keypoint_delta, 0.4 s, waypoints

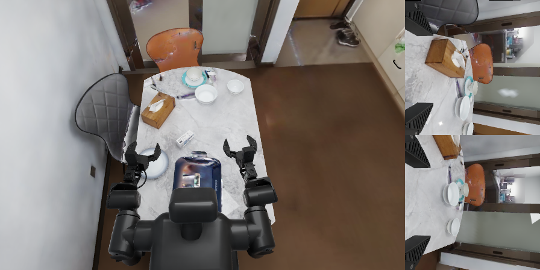R 189 1024 579, -19 26 95, 98 -1 20, 108. L -268 1063 566, 11 30 95, 99 -1 -11, 108. Camera 1285, 1 87 50, 100 -2 0

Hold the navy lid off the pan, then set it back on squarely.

R498498495489504484469499506 L498489508480513486575508497
